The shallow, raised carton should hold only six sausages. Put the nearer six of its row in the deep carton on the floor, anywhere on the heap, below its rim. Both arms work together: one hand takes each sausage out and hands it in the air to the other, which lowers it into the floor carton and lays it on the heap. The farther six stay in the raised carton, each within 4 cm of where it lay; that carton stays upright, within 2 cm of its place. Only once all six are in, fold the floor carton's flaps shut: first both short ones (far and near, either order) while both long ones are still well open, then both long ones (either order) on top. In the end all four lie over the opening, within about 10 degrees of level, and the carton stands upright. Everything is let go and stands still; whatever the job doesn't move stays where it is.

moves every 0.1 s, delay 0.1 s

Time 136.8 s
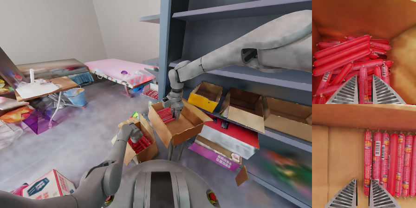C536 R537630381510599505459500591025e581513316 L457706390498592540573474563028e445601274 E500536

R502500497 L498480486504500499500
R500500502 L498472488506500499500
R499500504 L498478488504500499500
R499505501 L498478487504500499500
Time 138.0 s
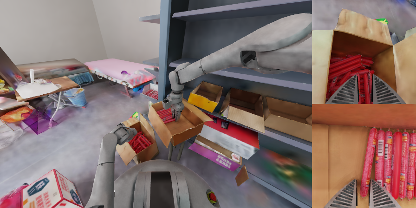C536 R538633381510599504460501592025e581514317 L450670382499577564571455554028e447609242 E500536

R501501501500500500484e496496500 L497476498508499499505
R500500501500500500484 L496468502511499498505
R499500501500500500492 L496475501509499499500
R499499499500501500494 L495477501509499499500
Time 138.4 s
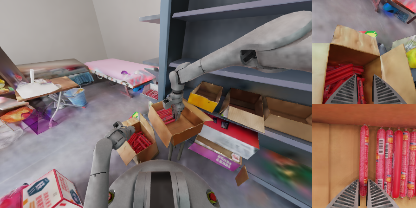C536 R538633381510599504460500592015e581513317 L449659383500568573570448549032e446609234 E500536

R500499499500500500494 L495470505512499499500e486498479
R500499499500500500495 L494480502508499500500e486498485
R503488501500500500504 L494480502508500500505
R504477502 L495471506512500499505
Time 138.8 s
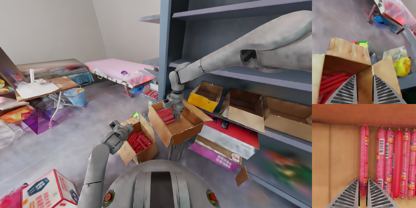C536 R538631381511599504460500592015e582511316 L447649385500558582569441542034e442608228 E500536

R504461503500505504500 L493465507514499499505
R503452502500509509500 L493466506514498499500
R500446502500511511500 L493465507514499499500
R500446502500512510500 L493466507514499499500
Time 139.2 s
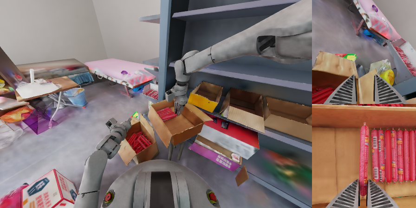C536 R540615382502600503469498595015e587505312 L445633388500540592567432530038e441607222 E500536

R499447502501512510500 L491466507515499499505
R499450501501511510500 L492466507515499499505
R499469500501506506500 L494482503508499499500
R499487501 L498496500
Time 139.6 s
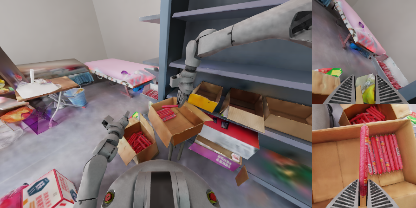C536 R539600382491600504481494598015e593499308 L442621391499524597566428518041e440606219 E500536

R498497499
R498498499
R498497499
R498497499
R498498499
hold
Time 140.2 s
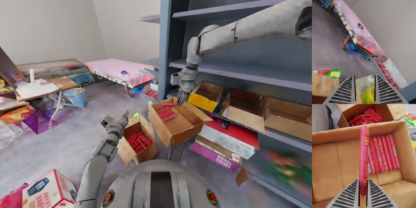C536 R539598382490599505482494598015e594499307 L442620390498523597566427518041e441606219 E500536

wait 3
R485500502500504503500 L500498500
R470500504500507506500 L500495500
R465502506500508507500 L500493501
R466503506500508506500 L500494501
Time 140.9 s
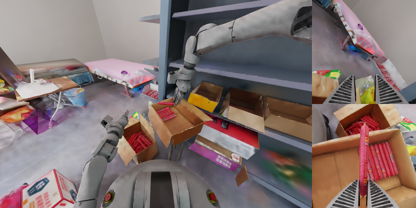C536 R529597383483598505490493599015e592500309 L442619390498523597566427518041e441606219 E500536

R465503506500508506500 L500493501
R465503506500508507500 L500493501
R465504506500508507500 L500493501
R465504506500508507500 L500493501
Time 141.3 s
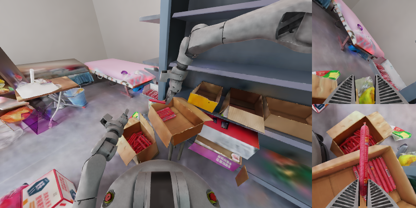C536 R514597385474596508502493600015e587503312 L442616391498523597566427518041e441607219 E500536

R465504505500508506500 L500493500
R467506506500508506500e489520510 L500493500
R466509506500508506500e489524510 L500493501
R469515506499508506500 L500493501
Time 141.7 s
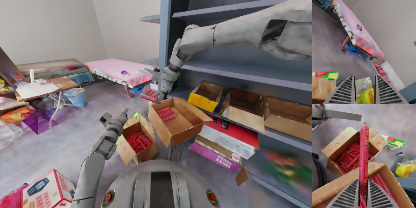C536 R499597387466593512514493599015e582508315 L442614391498523597566427518041e440607220 E500536

R469518505499508506500 L500493501
R468519506500507506500 L500493501
R469520506500507505500 L500493501499499501500
R470522506500506505500 L500493501
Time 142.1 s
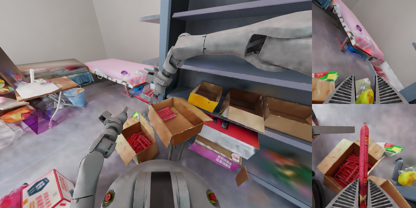C536 R486602390459590515525495597015e577516318 L441611391498523597566427519041e440607221 E500536

R470525505500505504500 L501493501e496500503
R470526505499505504500 L500493501e494500503
R469525505499505505500e481532504 L501492501
R469525507500506505500e482534502 L500491501
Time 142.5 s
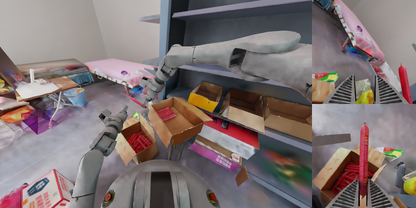C536 R473609392453586519532497595015e571525320 L441608391497523597566427520041e440607222 E500536

R473530505500506504500 L501493501
R472529504499505505500 L501497506
R469526505499505505500 L500501511
R468525506500505505500 L500504513
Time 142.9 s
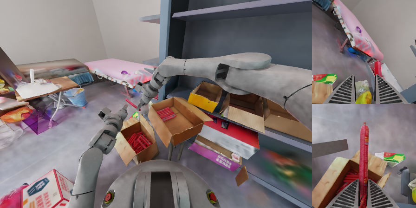C536 R464618395451584522539499592015e565535320 L442607393497523597566427519041e440607224 E500536

R479516502500503503500 L499506522
R492507499 L499507530
R498501501 L499503527500500500489
R499501501 L499500520501500500489
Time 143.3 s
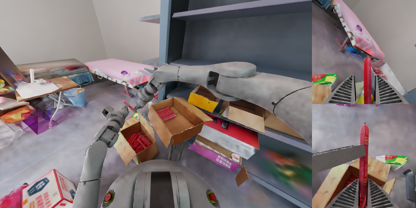C536 R457623395448582523542500591015e560540319 L442610402498524597566427520037e439608232 E500536

L498499512501500501473
R499501501 L498500507500500501481
L498500503500500501492
L497501501500500501494
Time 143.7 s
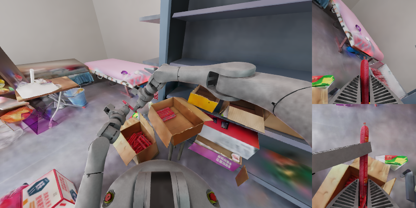C536 R457623396449582524542500591015e560540319 L442610405498523597565427519016e439609236 E500536

R500500499500500500515 L497501500499500501494
R501499499500500500515 L497501500499500501494
R509487495500500500512 L500512492497500501504
R518475493 L504522483496501500500
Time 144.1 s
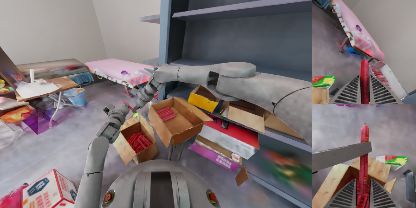C536 R458621394448582523542501591028e562539319 L441611405498524597566427520016e439608235 E500536

R523469494 L505531478494502500500
R518478497e518493500 L505523484496502500500
R522483497501497497500e515492500 L506523491493502500500
R531487493500494494500 L509528493490503501500
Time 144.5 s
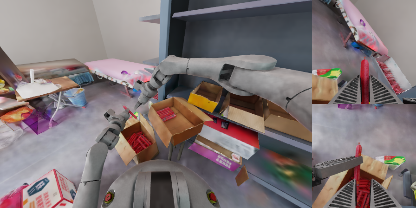C536 R463612392448582523541500591029e569534320 L443620399499530595566429523016e439608231 E500536

R535483493500494493500 L510532494488504501500
R524486498501497496500 L506521497492503500500
R526492498501495494500 L507522497492503500500
R534497495500491491500 L509531495489504501500
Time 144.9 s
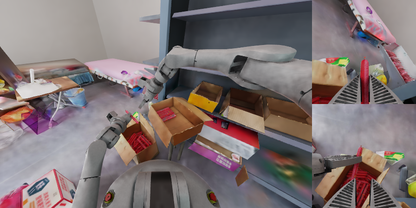C536 R475608388453586518533498594029e575527319 L446632397503544590568433530016e438608234 E500536

R535494497501490491500 L510534494487504501500
R533491498501490491500 L509532495487504501500e504501519
R534492497501490491500 L511533495487504501500
R531492498501491492500e508488497 L513532496488504500500
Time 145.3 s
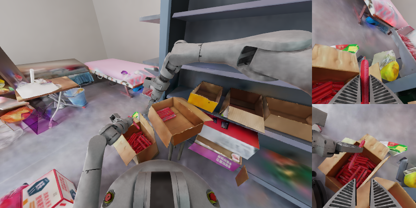C536 R489606386463592512518495598029e578521318 L450647394507560580570440539016e438608240 E500536

R531493497501491492500e508490497 L512532497489504500500
R531495495500491491500 L511534498489504500500
R532495495500490491500 L511535498489504500500
R519494499501493495500 L507521499493502500500
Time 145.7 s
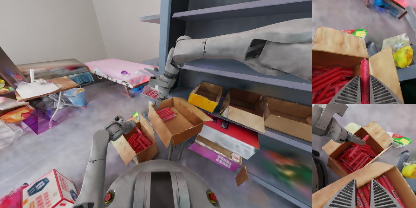C536 R500605384472596508507494600029e581517317 L454659393510570571572446543016e439608247 E500536

R520496499501494495496 L508521500494502500500e507499515
R528498497500492492500 L510530500492503500500e507498519
R532497496500490491500 L513535501491503500500
R519496499501493495500 L508521502494502500500
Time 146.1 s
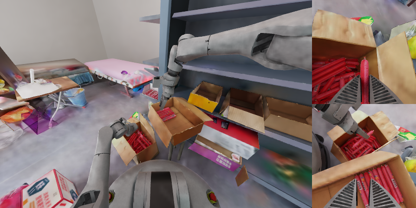C536 R512604382482598504494494600025e583512316 L457673393512578561574452547016e440607255 E500536

R517503501501494495500 L508521503495502500500
R524510501500492492500 L509529503494502501500
R527512500500490491500 L510534505494502501500
R516506501501493494500 L505520505497501500500
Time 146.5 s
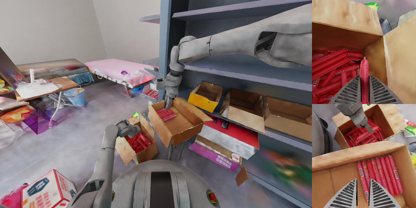C536 R520607382490599503483495598025e583511315 L462684393513583554575456549016e440605262 E500536

R514513503500494494500 L503521506497501500500
R518524505500492492500 L505529507495501501500
R520529506500491492500 L507532507495501501500
R513520503499493495500 L505519507
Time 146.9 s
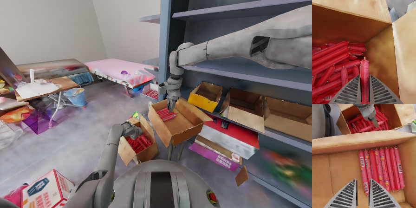C536 R526614384499600503473496596025e582512316 L465696395514586549576459550016e439603269 E500536

R510518503499495495500 L502516506498501500500
R511518504500495495500e491500502 L502517505497501500500
R510518503500495496500e492499502 L501515505
R505510506501496497500 L501511506499500501500
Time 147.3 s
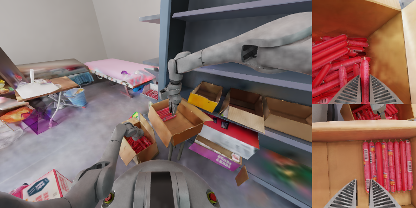C536 R530621384505600502467499594025e580515317 L466702396515588546577460551016e439600275 E500536

R504509505501497497500 L501509504498500501500
R506509503500497497500 L501507504
R505508502500497498500 L501505504
R505507502 L500505503
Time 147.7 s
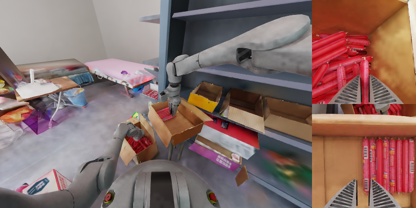C536 R531624386508600503463500593025e577515318 L467706397515589544577462551016e439597280 E500536

R505507502500499498500e495497501 L499504503499501501500
R505506503e494495501 L499504503
R502502504501498499500 L499503504
R503502503501498499500 L499503502
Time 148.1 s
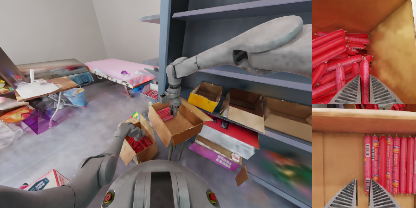C536 R533627386509600503462501592025e576515318 L468708397515589543577463551016e439595283 E500536

R503502502 L498501502
R502501502 L498500502
R502501502 L498499502
R502501502 L498499501
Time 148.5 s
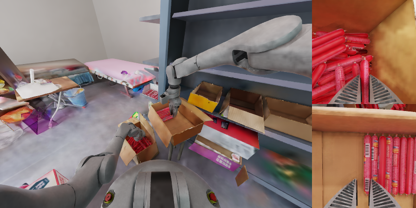C536 R533627386510599503461501592025e576515318 L468709397515589543577463551016e439595284 E500536

R502501501 L498500501
R503500501
R502500501
hold
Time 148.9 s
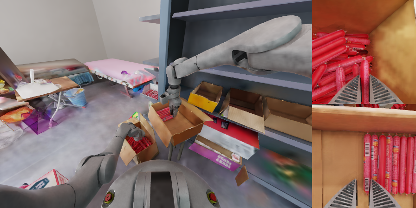C536 R533627386510599503461501592025e576515318 L468709397515589543578463551016e439595284 E500536

hold
R501502501
R501504501
R501506501
R500506502
R500506502
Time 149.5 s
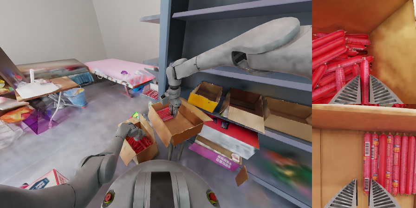C536 R534629387510599504461501592025e576516318 L468709397514589543578463551016e439595284 E500536

R500506501
R501505500e495497500
R501505500e495496500
R497501501
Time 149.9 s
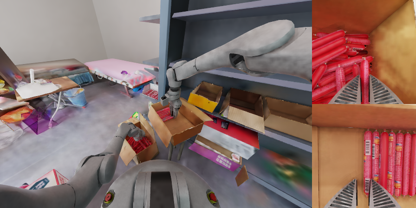C536 R534631387510599504460501592025e575516318 L468709397514589543578463551016e439595284 E500536

R498502500
R499503499
R499504499
R499504498
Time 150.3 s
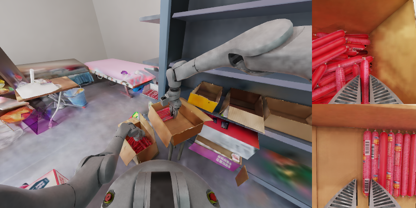C536 R534631387510599504460500592025e575516318 L468709397514589543578463551016e439595284 E500536

R500500500
hold
hold
R500501498
R500501498
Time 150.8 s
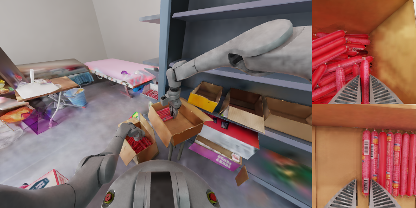C536 R534631388510599504460500592025e575516318 L468709397514589543578463551016e439595284 E500536

hold
R501501496 L500499499499500500515
R503502493500501500500 L500497499499500500515
R504500491 L498484495502499499511
R506500490 L497471491505499499500
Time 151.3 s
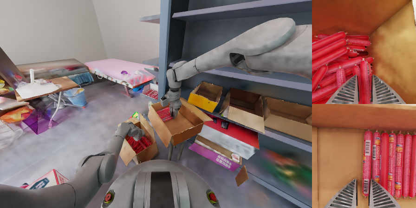C536 R534631386510599504461500592025e576515318 L466705399514588545577462551029e439596281 E500536

R505500492 L499480487504499499500
R502500499 L499480486504499499500
R500501504 L498472487505499499500
R499501504 L499479489503499499500
